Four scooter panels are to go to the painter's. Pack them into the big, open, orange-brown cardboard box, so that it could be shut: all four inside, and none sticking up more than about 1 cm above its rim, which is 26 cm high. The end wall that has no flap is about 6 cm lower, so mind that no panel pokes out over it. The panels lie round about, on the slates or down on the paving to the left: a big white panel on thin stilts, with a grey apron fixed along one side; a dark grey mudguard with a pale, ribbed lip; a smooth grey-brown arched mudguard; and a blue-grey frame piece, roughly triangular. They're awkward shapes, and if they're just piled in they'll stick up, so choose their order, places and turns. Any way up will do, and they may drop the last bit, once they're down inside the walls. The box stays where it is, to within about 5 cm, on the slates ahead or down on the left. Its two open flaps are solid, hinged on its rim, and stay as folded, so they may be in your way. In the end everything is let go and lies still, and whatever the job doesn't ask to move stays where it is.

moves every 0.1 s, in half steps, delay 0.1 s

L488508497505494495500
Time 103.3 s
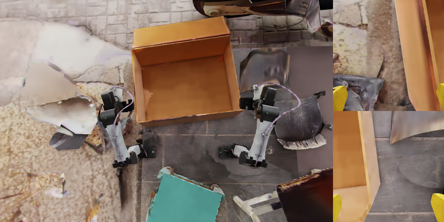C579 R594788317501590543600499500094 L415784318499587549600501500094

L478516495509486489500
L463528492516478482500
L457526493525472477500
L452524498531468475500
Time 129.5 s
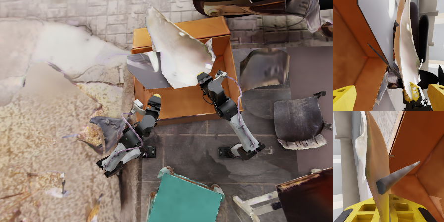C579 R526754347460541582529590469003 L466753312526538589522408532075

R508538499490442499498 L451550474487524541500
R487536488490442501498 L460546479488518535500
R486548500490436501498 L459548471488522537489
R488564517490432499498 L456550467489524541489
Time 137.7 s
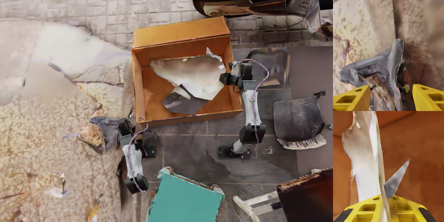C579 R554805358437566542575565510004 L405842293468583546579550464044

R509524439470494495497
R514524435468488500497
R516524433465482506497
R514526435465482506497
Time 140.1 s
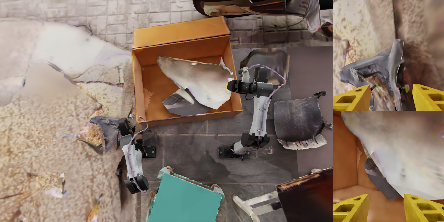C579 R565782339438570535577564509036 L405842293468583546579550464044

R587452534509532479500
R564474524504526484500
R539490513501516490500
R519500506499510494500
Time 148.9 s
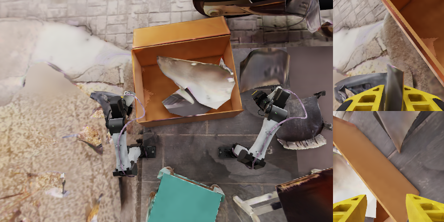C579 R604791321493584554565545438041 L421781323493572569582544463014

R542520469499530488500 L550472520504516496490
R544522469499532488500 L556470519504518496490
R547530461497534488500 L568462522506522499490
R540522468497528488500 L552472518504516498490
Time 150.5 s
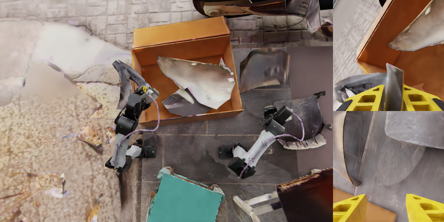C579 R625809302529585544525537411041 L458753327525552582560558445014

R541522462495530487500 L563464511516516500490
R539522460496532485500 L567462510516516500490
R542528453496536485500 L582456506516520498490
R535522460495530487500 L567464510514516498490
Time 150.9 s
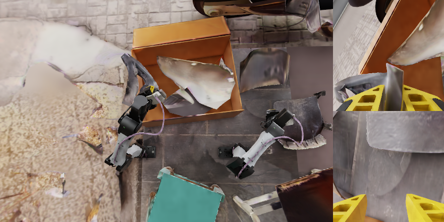C579 R630813298536585538513535407041 L468747325533546582554562443014

R533520460495532487500 L569472510513512495490
R533522458496534485500 L575476511511510495490
R532528449494538485500 L594474509511510493490
R527520455496532485500 L575478513509508493490
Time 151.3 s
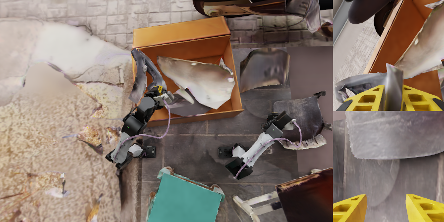C579 R633817293543585531501534406041 L479742324540541582550565442014

R530518453496534485500 L568504524503498492490
R530518451496536483500 L565524532495492493490
R529524443494540483500 L574538539491488493490
R523518454494530485500 L565532532491492493490
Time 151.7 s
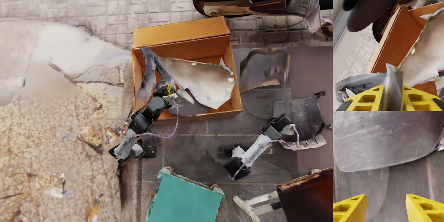C579 R636821287550584523489533406041 L489744326541542581550564442014

R524516452494532483500 L546548534489488495490
R524516450496534483500 L532556534487484494490
R523522440494538483500 L530570538482482496490
R520516450494532485500 L532570534484486498490
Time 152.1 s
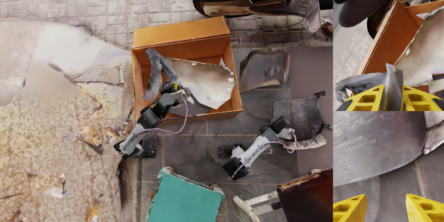C579 R638825282555582516477533408041 L494750330537546581554560441014

R520516450494532483500 L532592534479486504490
R520518448496534481500 L527600529477486505490
R519522438494538481500 L523608529475484505490
R518514448494532483500 L519592524477486505490
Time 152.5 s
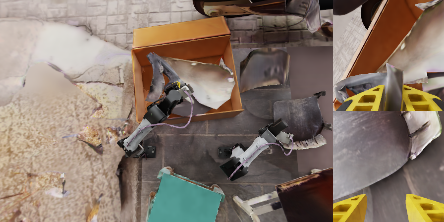C579 R639828276560580507466533412041 L497761334531554578556556439014

R518514448494534481500 L514598522477486507490
R519518444494536479500 L506604519475486509490
R518524436494538479500 L498618514473484511490
R514516445494532481500 L501604512475488511490
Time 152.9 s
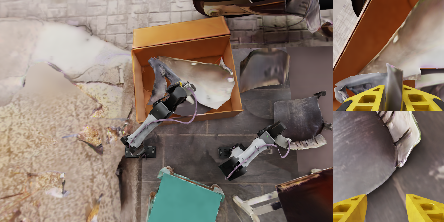C579 R641833270563577498456534417041 L499772336526562574558551437014

R520516450494530481500 L495610509475486511490
R522520450494528481500 L489614509472486513490
R525530443492530483500 L483626506470484513490
R520524452492524485500 L487606509475486511490
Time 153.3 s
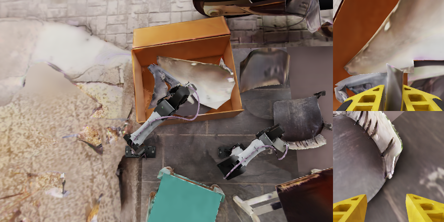C579 R643837264566574490448536423041 L499784337520570569559548435014

R516510468493516487500 L486610502475488511490
R510498481493510489500 L486612498475488511490
R506496483493510491500 L480624496470486513490
R502498482493508493500 L484606496475488509490
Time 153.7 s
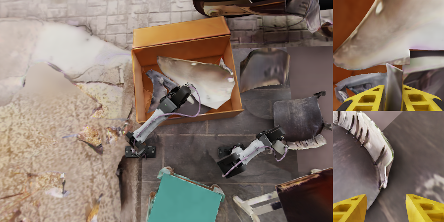C579 R645838263568573488446538425041 L497796337513577563560544433014

R500498482491508493500 L488604499481490506490
R500498482491508493500 L490600497485494504490
R500500484493506495500 L492596497488494503490
R499500488494504497500 L492580497490494501490
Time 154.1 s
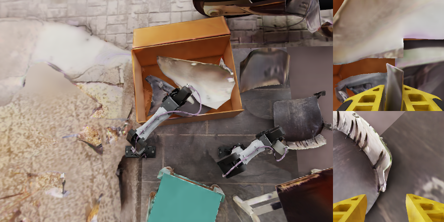C579 R645838261569571484444537426041 L496809336509581558560542432014

R499498494 L496558500494494499490
L494552499494496499490
L492550497494496501490
L491552495494496501490
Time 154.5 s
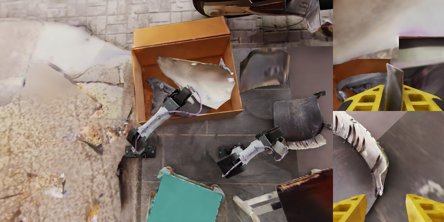C579 R645838260569570482444537426041 L496814337509581558561542432014

L489550493492496503490
L489548493492496503490
L489544495492496503490
L489548493492496503490
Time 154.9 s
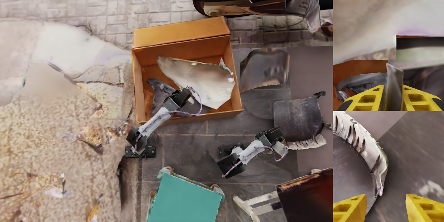C579 R645838260569570482444537426041 L496816337509581558561542432014

L487548492492496503490
L487544490492496503490
L487538490492496503490
L487532492492496503490
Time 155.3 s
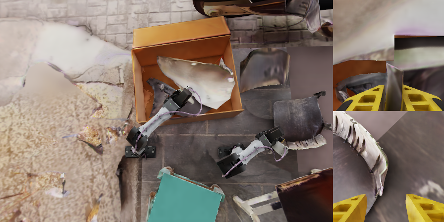C579 R645838260569570482444537426041 L496818337510581558561542433014

L487532490492496503490
L485532490491496505490
L487528490491496505490
L491518495494498503490
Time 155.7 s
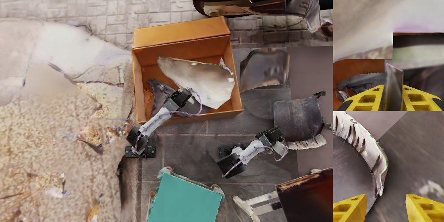C579 R645838260569570482444537426041 L496821337509581557562541433014

L495514495494498503490
L495514495496500504490
L496512496
L496510496
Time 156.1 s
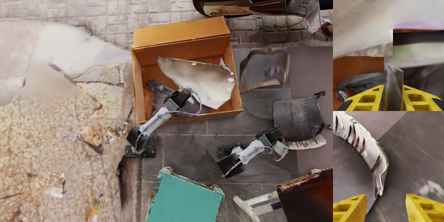C579 R645838260569570482444537426041 L495821337508582556562540433014

L498506498
L500504498
hold
hold
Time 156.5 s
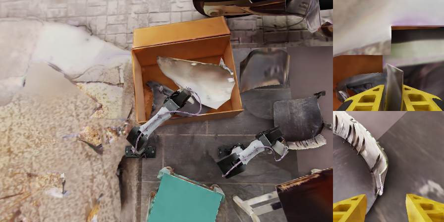C579 R645838260569570482444537426041 L495822336507583556562540432014

hold
hold
L500500500500500500540
L500500500500500500540
L500500500500500500540
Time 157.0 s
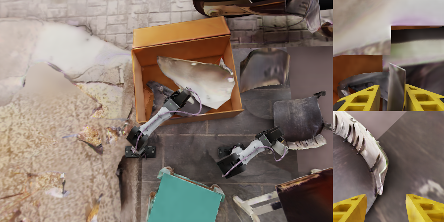C579 R645838260569570482444537426041 L495822336507583556562540432051

L500500500500500500539
L500500500500500500532
L500498500500500500514
hold
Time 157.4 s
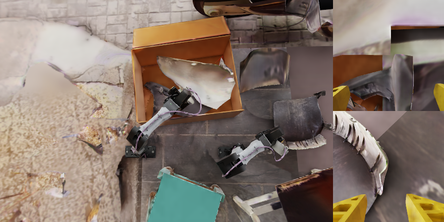C579 R645838260569570482444537426041 L495822336507583556562540432089

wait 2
L507490489
L515480478
L516454468
L521426462
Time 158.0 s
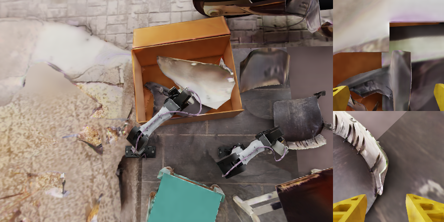C579 R645838260569570482444537426041 L495822334506584554560541431089

L516388468503498494500
L508366469503496494500
L487356474501492494500
L469362474498488496500
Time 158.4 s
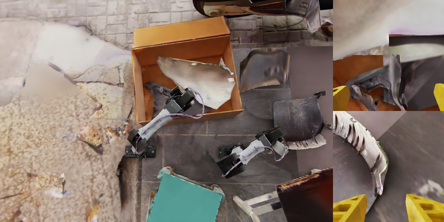C579 R645838260569570482444537426041 L499803331510581557562540432089

L425392467493478493500
L392420459487468490500
L381452454483466490500
L389448453488466482500
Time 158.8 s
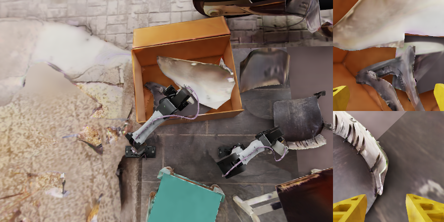C579 R645838260569570482444537426041 L487789329505583556571537440089

L405444449495470477500
L435458456496478479500
L437472454494478481500
L437480454492476481500
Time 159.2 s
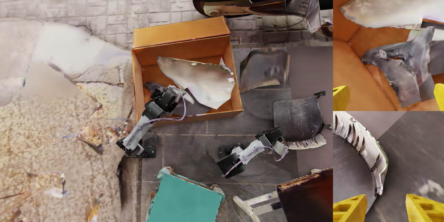C579 R645838260569570482444537426041 L474781323504582556581530450089

L429482451492474481500
L439478455494476481500
L449478454496480481500
L460486459496482483500
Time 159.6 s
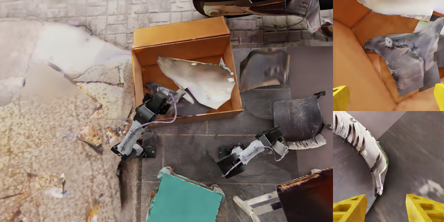C579 R645838260569570482444537426041 L464778318503583555588524459089

L466492462496484485500
L470492466495486487500
L475492471497488488500
L479494473497490490500
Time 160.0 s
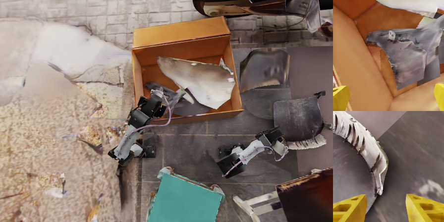C579 R645838260569570482444537426041 L459776314503584554592519466089

L481494476497492490500
L482494478497492490500
L482494478497492490500
L484494478499492490500
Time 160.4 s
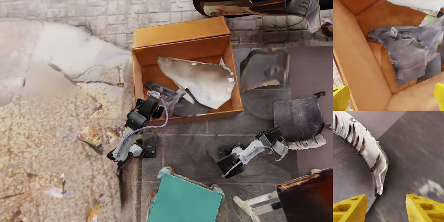C579 R645838260569570482444537426041 L456776312503584554593517469089

L488496480499494492500
L494496483499496492500
L495496487499498494500
L497498490499498494500
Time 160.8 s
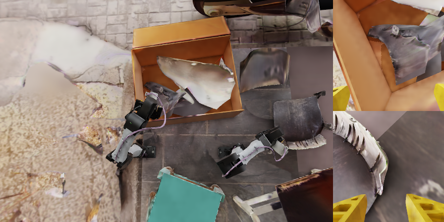C579 R645838260569570482444537426041 L455776311503584554594516470089

L497496490499498494500
L499496490501498494500
L499496492
L499498494
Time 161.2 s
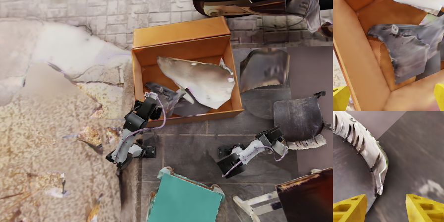C579 R645838260569570482444537426041 L455775310504584554595514471089

hold
hold
hold
hold
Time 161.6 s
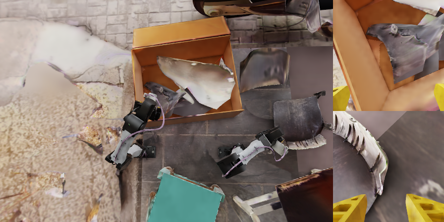C579 R645838260569570482444537426041 L455775310504584554595513471089

hold
R514512502
R526522505
R542534501
R549532498
R549522498503500492500
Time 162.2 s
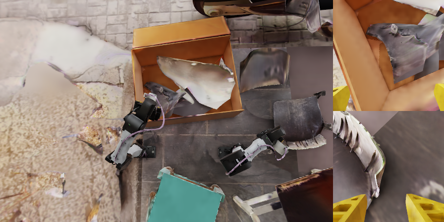C579 R648845259566573480441533426041 L455775310504584554595513471089

R546512503505498491500
R544506505505496489500
R538504502503496490500
R532504502503496492500
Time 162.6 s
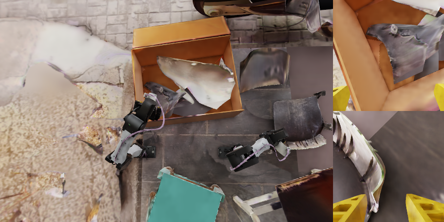C579 R653849259566572480441534426041 L455775310504584554595513471089

R530502503503496492500
R526502501503498494500
R524504499501498494500
R524504499
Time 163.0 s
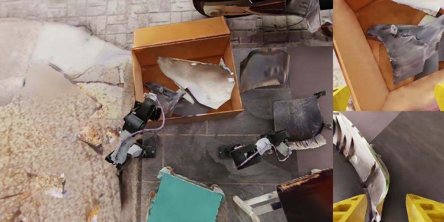C579 R655850259567572481442535426041 L455775310504584554595513471089

R520502498501498494500
R516496500
R512494499
R510494499
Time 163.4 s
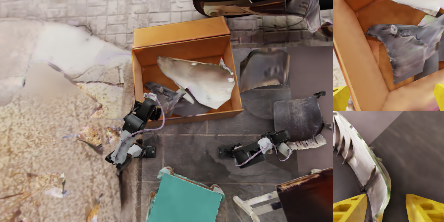C579 R657851259568571481442536426041 L455775310504584554595513471089

R508496499
R506496499
R506498499
hold
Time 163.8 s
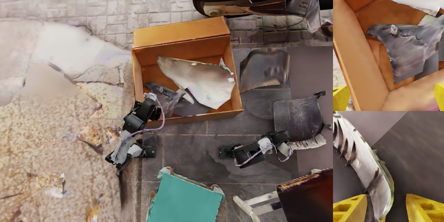C579 R658851259569570482443537426041 L455775310504584554595513471089

hold
hold
hold
hold
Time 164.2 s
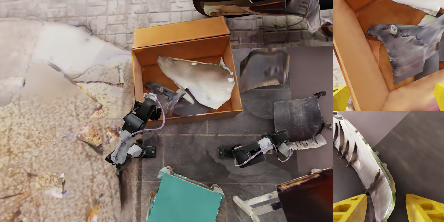C579 R658851259569570482444537426041 L455775310504584554595513471089

hold
R498500500500500500460
R498500500500500500460
R498500500500500500482
R498500500500498502494
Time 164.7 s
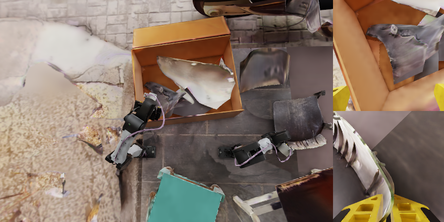C579 R658850259569570482443538427006 L455775310504584554595513471089

R498500500498498502495
R498500502498498502495
R498484502
R498468500
R498438498
R502412500
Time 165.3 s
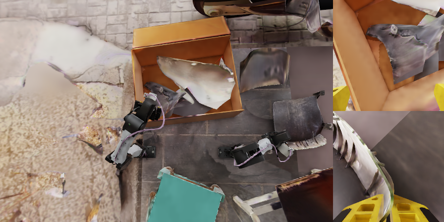C579 R657848258568571482443536426006 L455775310504584554595513471089

R506384503
R510364503
R514390504505502493496
R517420506510504487496
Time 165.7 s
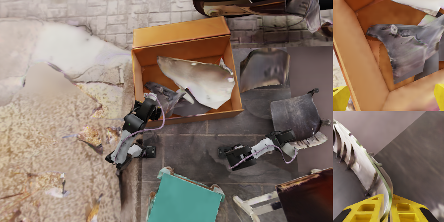C579 R655835258564574480443528423005 L455775310504584554595513471089

R519448508512506485496
R525450511514506482496
R525450511514506480496
R525450511512506479496
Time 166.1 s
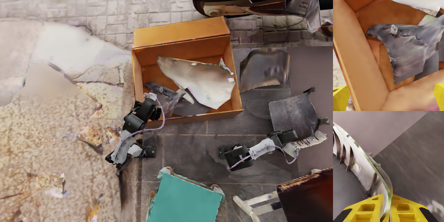C579 R655835257563575480443526422005 L455775310504584554595513471089

R527452511512506479496
R529456511512506479496
R527464509512506481496
R519476508510506485496
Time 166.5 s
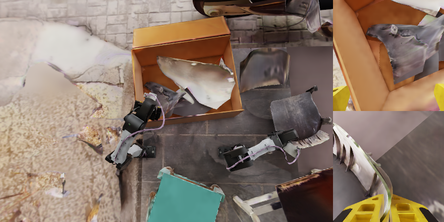C579 R656831258565573481443531424005 L455775310504584554595513471089

R513486506507504491496
R510492503503502494496
R506496501
R504498500
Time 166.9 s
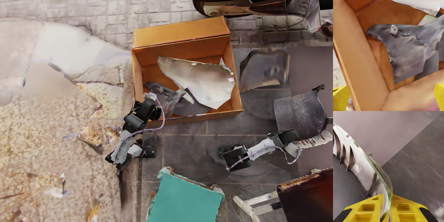C579 R658829259568571482443536426005 L455775310504584554595513471089

hold
hold
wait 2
R500482518502492500496 L491496491502500498500
R500460538504484498496 L482494480506498499500
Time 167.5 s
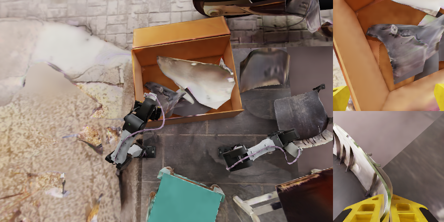C579 R658828259569570482443536426005 L455776310504584554595514471089

R497452564506472499496 L475492473508496497500
R490458581508464499496 L470484466515496494500
R483476579508462503496 L473480471515496494500
R473486579505460507496 L482484482511496495500
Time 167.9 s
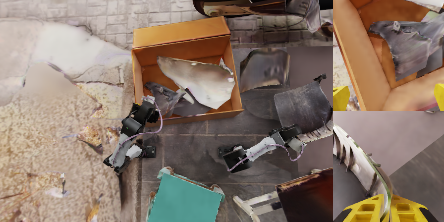C579 R660819270574567495456543422005 L451776305504582556595514473089

R470488583505458507496 L493488495508498497500
R470486581505460505496 L498494502
R468482585506458503496 L498494502
R466480587506458503496 L498492500
